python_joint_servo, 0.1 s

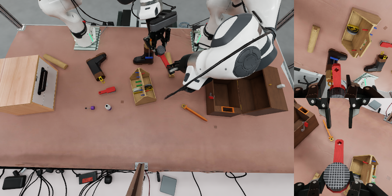R joints 31 15 34 -98 -32 131 47, 387 93 380, 42 25 -87, 52 -86 1, 48. L joints -17 27 -10 -70 -27 77 -59, 484 149 402, -49 -32 -81, 52 -85 2, 42. Camera 836 32 936, -32 -1 -95, -2 100 0
right.servo_j([0.544, 0.258, 0.598, -1.705, -0.557, 2.290, 0.828])
right.gripper.move(0.048)
left.servo_j([-0.292, 0.463, -0.168, -1.219, -0.468, 1.344, -1.033])
left.gripper.move(0.042)

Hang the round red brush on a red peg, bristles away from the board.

right.servo_j([0.562, 0.315, 0.580, -1.659, -0.596, 2.275, 0.826])
right.gripper.move(0.009)
left.servo_j([-0.292, 0.463, -0.168, -1.219, -0.468, 1.343, -1.033])
